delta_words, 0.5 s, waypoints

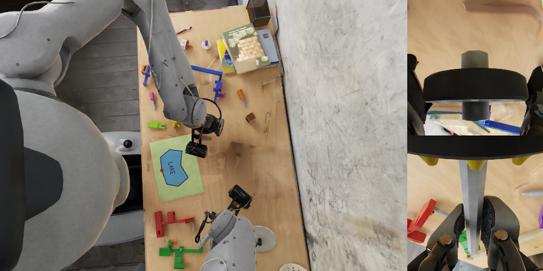R 55 869 -130, -6 100 -2, 77 3 -64, 16. L 13 882 206, 26 96 4, -93 24 28, 98. Camera 949, 0 98 19, 100 0 0

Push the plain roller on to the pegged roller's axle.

R right 20 up 11 away 37 tipnear 1 cw 41 tipleft 4 close 16 L left 20 up 15 near 52 tipnear 30 ccw 20 tipright 2 close 41
